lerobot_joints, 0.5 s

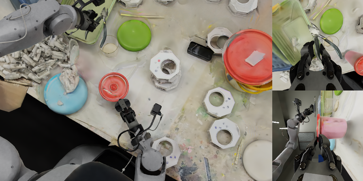R joints -92 -94 63 -84 -9 -12 35, 328 159 128, 45 89 0, -1 0 -100, 5. L joints 12 -20 -1 -84 3 0 -40, 515 422 163, 48 -12 -87, -23 -97 1, 16. Camera 236 20 1167, 15 11 -98, 59 -81 0
{"right_j1.pos": -92.1, "right_j2.pos": -93.8, "right_j3.pos": 62.8, "right_j4.pos": -84.5, "right_j5.pos": -9.1, "right_j6.pos": -12.3, "right_j7.pos": 35.3, "right_grip.pos": 4, "left_j1.pos": 12.3, "left_j2.pos": -20.5, "left_j3.pos": -1.3, "left_j4.pos": -83.7, "left_j5.pos": 3.4, "left_j6.pos": -0.1, "left_j7.pos": -40.0, "left_grip.pos": 13}

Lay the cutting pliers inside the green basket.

{"right_j1.pos": -81.4, "right_j2.pos": -98.7, "right_j3.pos": 60.5, "right_j4.pos": -71.5, "right_j5.pos": -8.8, "right_j6.pos": -13.2, "right_j7.pos": 38.8, "right_grip.pos": 0, "left_j1.pos": 13.0, "left_j2.pos": -23.3, "left_j3.pos": -1.0, "left_j4.pos": -70.1, "left_j5.pos": 4.1, "left_j6.pos": -10.9, "left_j7.pos": -37.8, "left_grip.pos": 0}
